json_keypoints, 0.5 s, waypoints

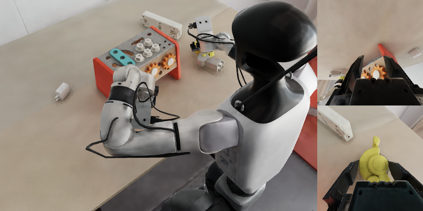R 419 -211 49, 59 -45 -67, -48 -86 16, 69. L 261 161 101, 35 -10 -93, 58 81 13, 47. Camera -220 415 780, 52 -35 -78, -55 -83 0
{"right": {"points": [348.5, -157.0, 130.3, 440.2, -172.7, 42.5, 397.7, -249.1, 56.4]}, "left": {"points": [219.0, 173.1, 212.7, 280.8, 188.1, 105.4, 241.8, 133.8, 96.6]}}

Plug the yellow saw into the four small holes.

{"right": {"points": [240.0, -166.6, 167.0, 325.3, -132.0, 81.6, 332.5, -204.9, 91.2]}, "left": {"points": [219.0, 173.1, 212.6, 281.1, 188.5, 105.4, 241.5, 133.3, 96.5]}}
